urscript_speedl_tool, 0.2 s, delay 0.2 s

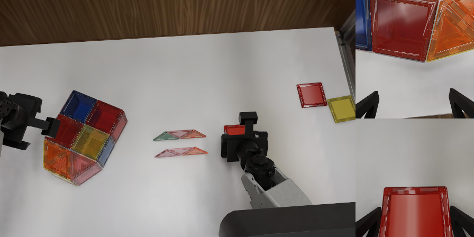R 174 981 331, -7 72 69, 100 3 7, 76. L -372 871 318, 3 99 12, -25 13 -96, 82. Camera 1002, 0 93 36, 100 0 0

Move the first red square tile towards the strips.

speedl(in_tool([-0.002, 0.003, 0.004, 0.00, 0.00, 0.00]), a=5) # right
rq_move(74) # right
speedl(in_tool([0.000, 0.000, 0.000, 0.00, 0.00, 0.00]), a=5) # left
rq_move(20) # left
